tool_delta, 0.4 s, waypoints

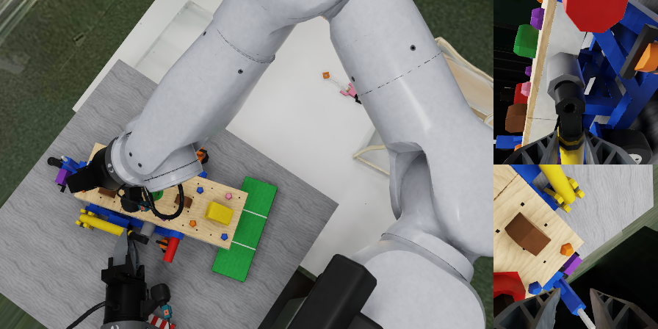R -258 942 204, -62 79 2, -70 -54 -47, 20. L -214 1027 115, -9 23 97, 23 95 -20, 16. Camera 1240, 0 97 23, 100 0 0

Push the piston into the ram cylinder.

R500500500500500500499 L501506500503499505484
